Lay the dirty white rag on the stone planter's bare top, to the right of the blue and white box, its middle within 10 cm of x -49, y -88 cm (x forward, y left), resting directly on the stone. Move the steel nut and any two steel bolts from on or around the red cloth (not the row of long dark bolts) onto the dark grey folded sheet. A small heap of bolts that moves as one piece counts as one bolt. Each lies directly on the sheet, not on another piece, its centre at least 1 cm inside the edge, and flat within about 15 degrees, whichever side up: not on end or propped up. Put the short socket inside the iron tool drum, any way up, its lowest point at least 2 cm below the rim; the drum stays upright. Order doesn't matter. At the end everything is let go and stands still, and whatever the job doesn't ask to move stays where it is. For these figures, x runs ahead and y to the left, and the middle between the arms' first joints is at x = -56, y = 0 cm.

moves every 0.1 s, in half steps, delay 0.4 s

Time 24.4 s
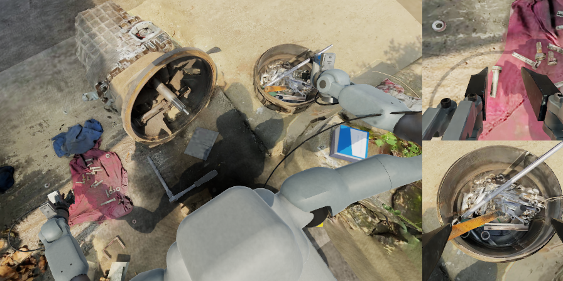C574 R600769403502582558600499497100e638660292 L327842283469578555588501547032e409739186

R498496504
R497498503
R499498502
hold
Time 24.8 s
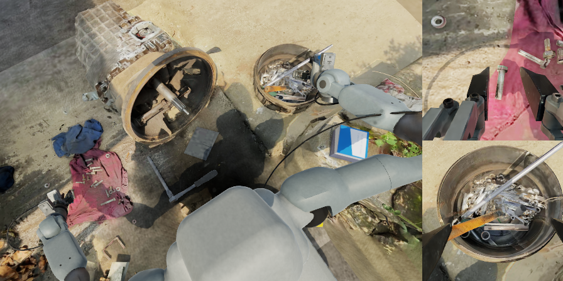C574 R600769403502581558600499497100e638660292 L326843283470579554588501547032e408739191

hold
L501520498
L500542496
L503556493
L499556491
L497546492
L497538492
L496526494
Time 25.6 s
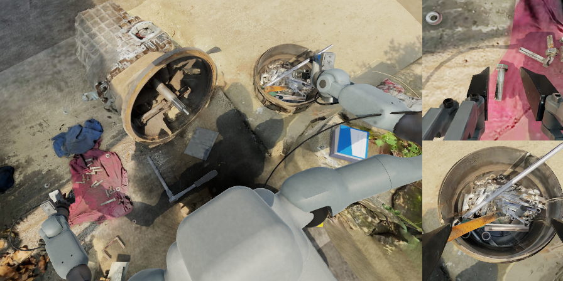C574 R600768403502581558600499497100e638660292 L327849283470578555588501547031e408741195

L498518495
L499506497499500502469
L498502499500500500469
L502500501500502500481
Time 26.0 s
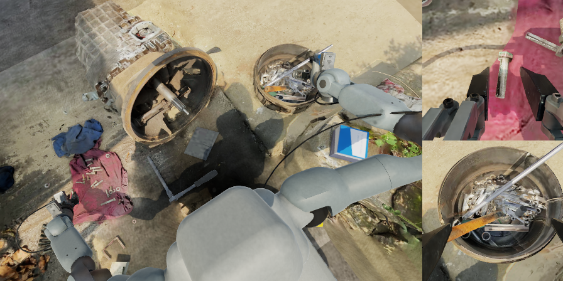C574 R600768403502581558600499497100e638660292 L326857282470579554588501547031e409743202

L500500500500500500489
L500502500500500500489
L500500500500500500489
hold
